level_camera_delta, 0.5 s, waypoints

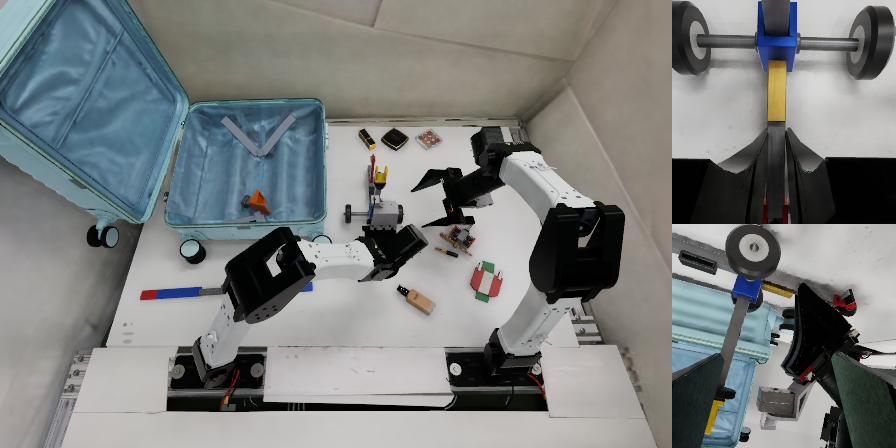R 209 719 472, -53 84 11, 22 26 -94, 91. L 97 823 437, -1 55 84, 100 1 0, 14. Camera 850, -1 86 51, 100 1 0

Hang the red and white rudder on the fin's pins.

R563533447511470470501 L500500500500500500486
